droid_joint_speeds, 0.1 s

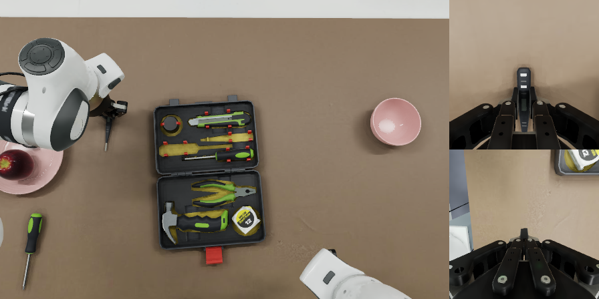R joints 5 -37 27 -154 18 120 -74, 293 -208 129, 0 0 -100, 100 7 0, 0. L joints -11 31 -5 -94 3 125 -9, 670 280 17, 0 0 -100, -8 -100 0, 16. Camera 439 7 869, 16 -2 -99, -1 -100 2

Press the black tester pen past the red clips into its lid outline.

[0.00, 0.00, -0.01, 0.00, 0.00, -0.02, 0.00, 1.00, -0.01, 0.04, 0.00, 0.07, 0.01, -0.03, -0.01, 1.00]
